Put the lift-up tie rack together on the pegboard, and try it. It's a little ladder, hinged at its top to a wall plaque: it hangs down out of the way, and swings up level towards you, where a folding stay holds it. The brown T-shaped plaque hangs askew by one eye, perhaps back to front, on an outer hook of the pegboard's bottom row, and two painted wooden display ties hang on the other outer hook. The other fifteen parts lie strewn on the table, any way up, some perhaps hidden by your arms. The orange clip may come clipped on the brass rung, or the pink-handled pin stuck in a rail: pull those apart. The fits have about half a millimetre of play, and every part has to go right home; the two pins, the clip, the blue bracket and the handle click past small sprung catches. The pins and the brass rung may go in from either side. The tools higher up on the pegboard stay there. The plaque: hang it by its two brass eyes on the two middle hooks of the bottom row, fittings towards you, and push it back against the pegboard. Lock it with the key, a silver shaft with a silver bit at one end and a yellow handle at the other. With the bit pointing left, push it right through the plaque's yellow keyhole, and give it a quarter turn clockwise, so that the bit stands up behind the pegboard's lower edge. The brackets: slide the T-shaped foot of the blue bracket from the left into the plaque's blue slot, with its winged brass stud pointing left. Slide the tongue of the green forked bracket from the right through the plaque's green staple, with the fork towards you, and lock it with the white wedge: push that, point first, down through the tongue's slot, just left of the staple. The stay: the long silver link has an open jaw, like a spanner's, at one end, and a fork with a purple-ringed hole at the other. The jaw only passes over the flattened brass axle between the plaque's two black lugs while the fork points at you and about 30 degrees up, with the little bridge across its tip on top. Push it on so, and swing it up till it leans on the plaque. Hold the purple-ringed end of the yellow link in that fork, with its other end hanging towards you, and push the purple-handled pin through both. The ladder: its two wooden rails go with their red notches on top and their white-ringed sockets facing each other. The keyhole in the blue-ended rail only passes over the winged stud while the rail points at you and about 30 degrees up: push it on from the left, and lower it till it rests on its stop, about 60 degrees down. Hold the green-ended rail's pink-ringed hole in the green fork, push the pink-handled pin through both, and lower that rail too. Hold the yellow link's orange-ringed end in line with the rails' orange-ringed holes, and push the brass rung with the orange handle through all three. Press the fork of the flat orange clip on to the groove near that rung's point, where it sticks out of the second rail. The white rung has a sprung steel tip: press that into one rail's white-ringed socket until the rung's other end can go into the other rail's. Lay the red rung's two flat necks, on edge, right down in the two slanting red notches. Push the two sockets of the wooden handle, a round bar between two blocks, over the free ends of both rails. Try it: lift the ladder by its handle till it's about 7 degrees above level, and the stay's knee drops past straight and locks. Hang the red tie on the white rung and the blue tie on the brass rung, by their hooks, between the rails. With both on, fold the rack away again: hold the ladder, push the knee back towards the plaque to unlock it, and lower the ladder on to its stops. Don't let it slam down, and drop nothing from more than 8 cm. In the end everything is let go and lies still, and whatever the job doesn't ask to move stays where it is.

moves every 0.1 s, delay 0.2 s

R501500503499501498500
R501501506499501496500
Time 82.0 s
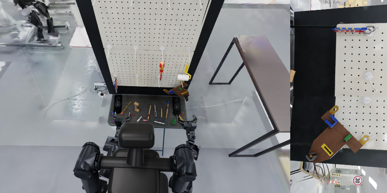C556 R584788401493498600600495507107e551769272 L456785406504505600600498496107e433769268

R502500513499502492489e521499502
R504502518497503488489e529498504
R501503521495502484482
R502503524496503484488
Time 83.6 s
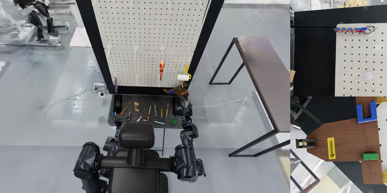C556 R590792429517514598575433496049e572766291 L456785406504505600600498496107e433769268

R501500507499501495500e508496508
R502501508499502495500e508496509
R500500505499500497500
R500499502
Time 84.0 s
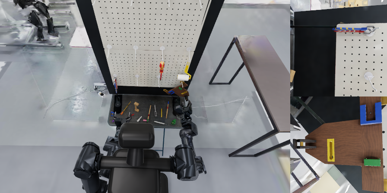C556 R591792431520514597570428496049e573765294 L456785406504505600600498496107e433769268

hold
hold
hold
hold
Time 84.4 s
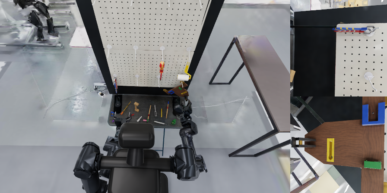C556 R591792432520514597569428496049e574765295 L456785406504505600600498496107e433769268

hold
hold
hold
hold
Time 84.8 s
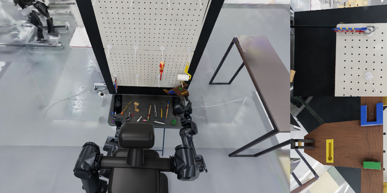C556 R591792432520514597569428497049e574765295 L456785406504505600600498496107e433769268

hold
hold
hold
hold
hold
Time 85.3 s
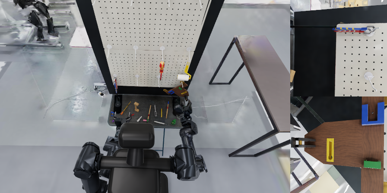C556 R591792432520514597569428497049e574765295 L456785406504505600600498496107e433769268

hold
hold
hold
hold
hold
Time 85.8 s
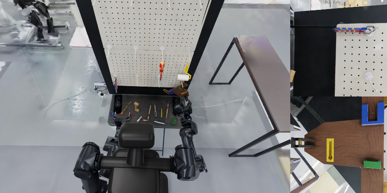C556 R591792432520514597569428497049e574765295 L456785406504505600600498496107e433769268

hold
hold
hold
hold
hold
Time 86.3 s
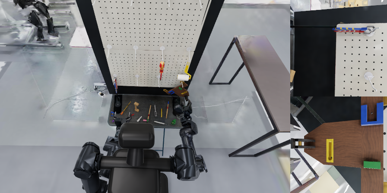C556 R591792432520514597569428497049e574765295 L456785406504505600600498496107e433769268

hold
hold
hold
hold
hold
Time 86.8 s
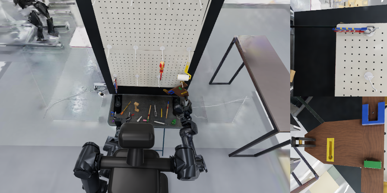C556 R591792432520514597569428497049e574764295 L456785406504505600600498496107e433769268

R501501505
R502502509
R502502514
R502502515
R502502514501501500500
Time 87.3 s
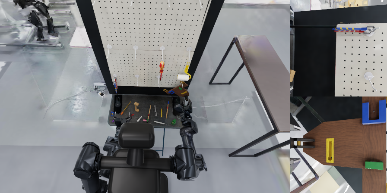C556 R592793435520515597569428497049e574764298 L456785406504505600600498496107e433769268

R501502510
R499502508
R500501508
R500501508
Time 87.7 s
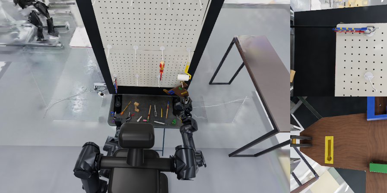C556 R593793439521514597569428496049e574763303 L456785406504505600600498496107e433769268

R500501508
R499501505
R499501504
R499502504e504497505
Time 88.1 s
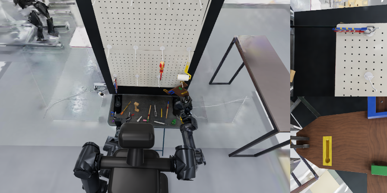C556 R594793441521514597569428496049e574762306 L456785406504505600600498496107e433769268

R498501503e504497503
hold
R500500500500500499460
R500500500500500499460
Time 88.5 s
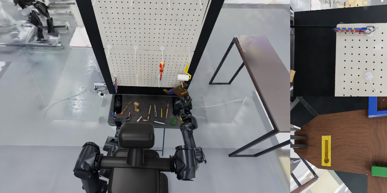C556 R593794443521514597569428496049e575762307 L456785406504505600600498496107e433769268

R500500500500500499464
R499500500500500500481
R499500500500500500481
R499500500500500500481
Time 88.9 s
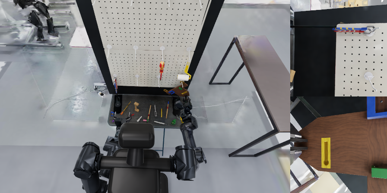C556 R594794443521514597569427496020e575762307 L456785406504505600600498496107e432769269

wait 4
R499499500
R499498499
R499497496 L503498500498501501500e479500506
R499496494499500500490 L506495501497502503500e472500508
R501496489497500500490 L515486503494507507485
R501495486496500500490 L521483503491508508485
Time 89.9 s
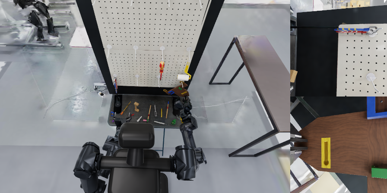C556 R593793441521515597569428497020e575762305 L457785406504508600600500496107e428769270

R502496484495500500490 L523475504490509508475e477501525
R501496483495500500490 L525475504489510509483e476502536
R502495483495500500490 L525471506490510511477
R501495483495500500490 L526472506490510510484
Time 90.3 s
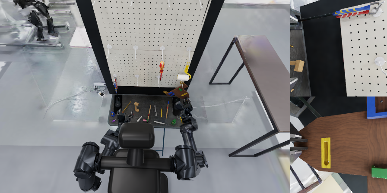C556 R593792435521523595569428502020e576763299 L465781406514528595598511482081e421769279

R502495484495500499490 L525472506491510508479
R502495484495500499490 L523473506491508508486e507496555
R502495483495500500490 L517479505494506506488e504495545
R501495483495500500490 L510482507498504504494
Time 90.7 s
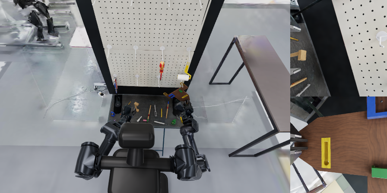C556 R593792429521530593569428508020e578763294 L474774407521545587593519468060e421770294

R502496484495500500490 L505493503
R502495484496500500490 L503496501
R502495484496500499490
R501496484495500499490 Le492498504
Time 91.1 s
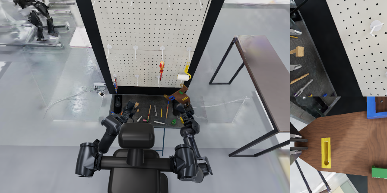C556 R593790422520538590570430514020e580762288 L477769408522549584591522463051e422768306

R501495484495500500490 Le490497505
R502494484495500500490 L498499503
R502494486495500499490 L499499502
R502494488496500499490
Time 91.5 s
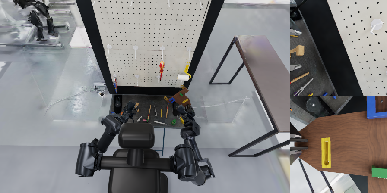C556 R592790415520546587570432520020e583761285 L478769408523550584590521463051e421768307

R500493491497500500490
R501494492497500500490 Le490497504
R501492493497500499490 Le489496505
R502493492497500499490 L498499502
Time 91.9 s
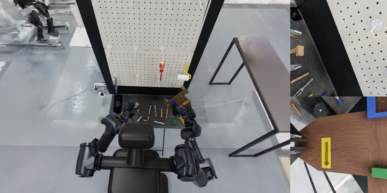C556 R592788410520551584570433524020e585760283 L478769408523550584590521463051e420767307

R499492493498500500490
R500492493498500500490
R500490494
R500488495 Le490497504
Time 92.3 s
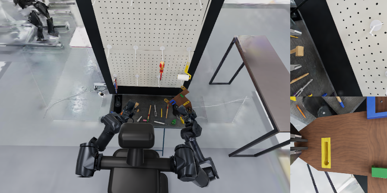C556 R592786407520555581571435527020e587759282 L477769408522549584591521463051e417766309

R500489491 Le489496504
R500490488 L497500502
R497493483
R493495480501501501490
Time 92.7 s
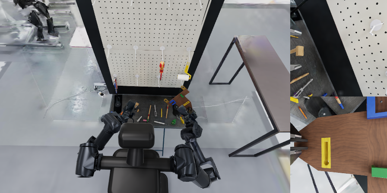C556 R591782403520555581571435527020e587758279 L478769408522549584590521463051e416766310

R480499487503501506490
R470503495504502509490 Le491497503
R476502499503501506490 Le490496504
R475502504503501507490 L498500501
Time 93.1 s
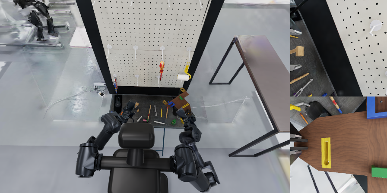C556 R584781398518553583575438524020e583760275 L478769408523550584590521463051e415765310

R471502508505503508490
R463503509505503510490
R476502506503501507490
R477502507503501507490 Le493497503
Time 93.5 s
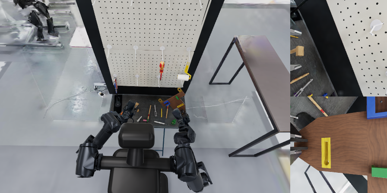C556 R572783400514551585582446519020e574764275 L477769408522549584590521463051e413764311

R472503509505502508490 Le492496503
R462504510505502510490 L499500502
R477503506503502506490
R476501507503501507490e493502504
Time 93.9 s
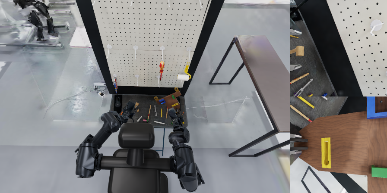C556 R561785403511548587588454514020e565767276 L477769408522549584590521463051e411764312

R471502508504502508490e491502505
R465503509505502509490
R476502506503501506490
R476503506503501507490e495501504 Le494497502
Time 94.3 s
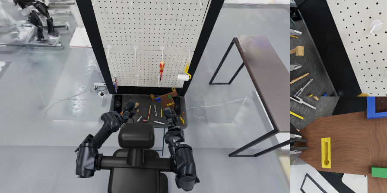C556 R550786406508544590593464509020e559769277 L477769408522549584590522463051e411763312

R471503509504502508490e495501505 Le493497503
R465504509505501509490
R477502507503501506490
R477504505502502506490e496501506
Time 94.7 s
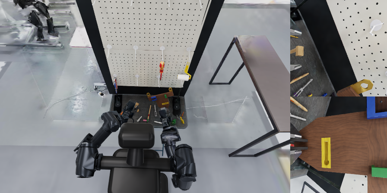C556 R539787409505540592596474506020e555769278 L478769408522549584590521463051e410763313

R471503508504503508490e496501507
R463503510505501509490
R476502506503501506490
R476503506503501506490e498500508
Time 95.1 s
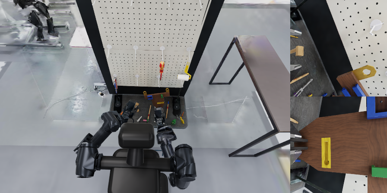C556 R527789411504536593599484502020e551770280 L478769408522549584590522463051e410763313

R471503508505502508490e499501511
R465505509505501509490
R477502506503501506490 Le495497502
R480502507502501505490e500500513 Le494497502
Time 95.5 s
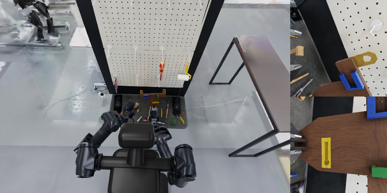C556 R516790414502531595600495499020e548770283 L478769408522549584590522463051e409762313

R481501509503502505490e504500516
R481501509503500504490
R484500507502500504490
R489500505501501503490
